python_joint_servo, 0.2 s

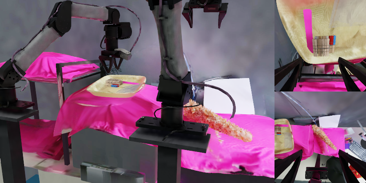R joints -13 73 91 -78 -7 -11, 276 -351 607, 50 1 -87, 0 -100 -1, 90. L joints -29 139 135 -85 0 62, 416 84 411, 2 -1 -100, -100 1 -2, 90. Camera -684 -475 591, 90 36 -23, 37 -93 0
right.servo_j([-0.225, 1.279, 1.581, -1.360, -0.121, -0.186])
right.gripper.move(0.090)
left.servo_j([-0.500, 2.421, 2.352, -1.477, -0.005, 1.080])
left.gripper.move(0.090)

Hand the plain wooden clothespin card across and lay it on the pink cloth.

left.servo_j([-0.502, 2.433, 2.330, -1.478, -0.001, 1.094])
